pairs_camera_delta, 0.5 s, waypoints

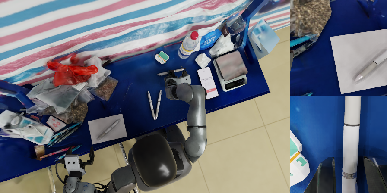R 127 -115 1183, 5 -56 83, 16 82 54, 20. L -262 216 980, 2 -74 67, 100 -2 -5, 82. Camera 1182, 0 -11 -99

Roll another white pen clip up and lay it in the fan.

R: position x=-3 y=-5 z=+6 rotation rx=+0.0 ry=-0.3 rz=-0.2 grip=-1 | L: position x=+0 y=+0 z=+0 rotation rx=+0.0 ry=-0.1 rz=+0.0
